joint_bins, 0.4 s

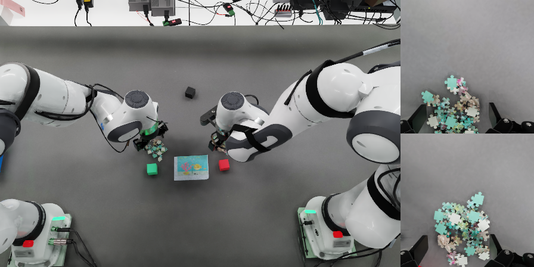R joints 42 20 7 -139 -9 158 21, 308 -154 22, 1 -2 -100, 61 -79 2, 86. L joints -41 22 -8 -136 8 157 -94, 315 144 17, -1 1 -100, 62 -79 -1, 88. Camera -80 -29 1024, 40 -3 -92, -3 -100 2

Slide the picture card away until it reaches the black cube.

147 129 128 138 132 121 185 178 147 110 123 110 122 129 178 102
